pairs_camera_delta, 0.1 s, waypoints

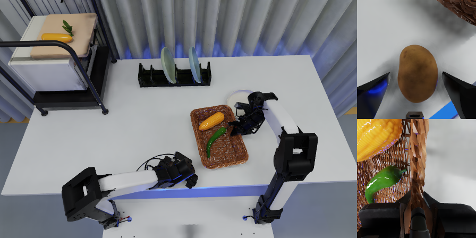R 243 70 953, -43 54 72, 89 11 45, 9. L 14 217 927, 25 3 97, 84 49 -23, 87. Camera 947, -2 -51 -86

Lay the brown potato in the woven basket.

R: position x=-1 y=+0 z=+0 rotation rx=-0.6 ry=+0.0 rz=+0.1 grip=-9 | L: position x=+3 y=-1 z=+11 rotation rx=+0.4 ry=+0.8 rz=+0.8 grip=+1
